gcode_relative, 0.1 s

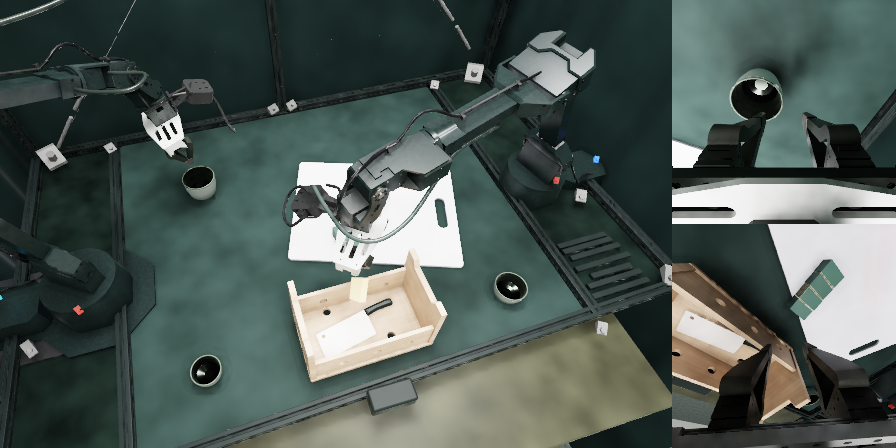R -112 -16 105, 11 -6 -99, 76 -64 12, 39. L 234 250 96, 6 -23 -97, 97 23 1, 40. Camera -461 150 705, 56 -19 -81, -31 -95 1

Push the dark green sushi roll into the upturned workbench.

T1 G91 G1 X6.6 Y-0.2 Z-2.8 A0.6 B0.4 C-3.8 S44.4
T2 G91 G1 X0.0 Y0.0 Z0.0 A0.0 B0.0 C0.0 S39.3
